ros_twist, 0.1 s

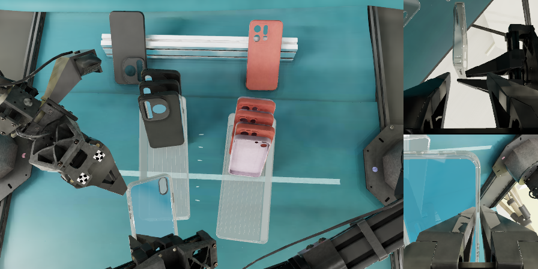R -170 76 230, 36 59 -72, -36 80 47, 2. L -84 106 296, -35 -63 -69, -36 -60 72, 33. Camera -158 -31 790, 28 3 -96, 4 -100 -2

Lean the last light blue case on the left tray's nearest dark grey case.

right_twist: {linear: {x: 0.000, y: 0.000, z: 0.000}, angular: {x: 0.00, y: 0.00, z: 0.00}}
right_gripper: {position: 0.000}
left_twist: {linear: {x: -0.013, y: -0.017, z: -0.038}, angular: {x: -0.07, y: 0.03, z: -0.01}}
left_gripper: {position: 0.034}
